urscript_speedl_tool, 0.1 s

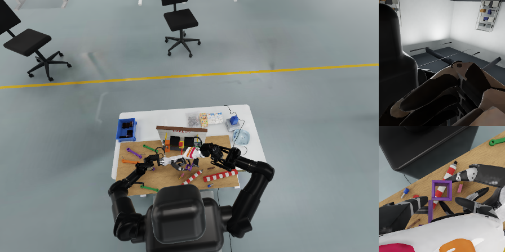R -1 1044 306, -8 91 -41, -91 10 41, 38, tips -25 115 190, -27 172 197, -32 130 140, -50 131 137, -69 135 136. L -7 1077 298, 76 -12 -64, 65 9 76, 32, tips 26 121 190, 26 173 196, 33 132 138, 50 134 137, 68 137 134. Camera 1314, 0 87 49, 100 0 0

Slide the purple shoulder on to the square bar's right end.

speedl(in_tool([-0.004, 0.011, 0.027, -0.01, 0.02, 0.02]), a=5) # right
rq_move(142) # right
set_thumb([0.000, 0.000, 0.000]) # right
set_index([0.000, 0.000, 0.000]) # right
set_middle([0.000, 0.000, 0.000]) # right
set_ring([0.000, 0.000, 0.000]) # right
set_little([0.000, 0.000, 0.000]) # right
speedl(in_tool([0.000, 0.000, 0.000, 0.00, 0.00, 0.00]), a=5) # left
rq_move(255) # left
set_thumb([0.000, 0.000, 0.000]) # left
set_index([0.000, 0.000, 0.000]) # left
set_middle([0.000, 0.000, 0.000]) # left
set_ring([0.000, 0.000, 0.000]) # left
set_little([0.000, 0.000, 0.000]) # left
